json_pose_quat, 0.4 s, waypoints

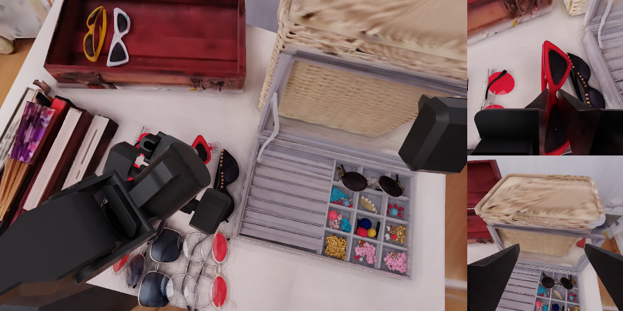R 357 -298 298, 79 1 -61, 1 -100 0, 86. L 305 14 72, 51 -20 -84, -38 -93 -1, 9. Camera 201 -49 557, 29 -4 -96, 9 -99 7
{"right": {"position": [0.357, -0.298, 0.298], "rotation": [0.002, -0.897, -0.005, -0.442], "gripper": 0.086}, "left": {"position": [0.305, 0.014, 0.072], "rotation": [0.050, 0.940, -0.187, 0.281], "gripper": 0.009}}

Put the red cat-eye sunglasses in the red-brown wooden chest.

{"right": {"rotation": [0.002, -0.897, -0.006, -0.441]}, "left": {"position": [0.324, 0.032, 0.104], "rotation": [0.040, 0.947, -0.141, 0.285], "gripper": 0.001}}
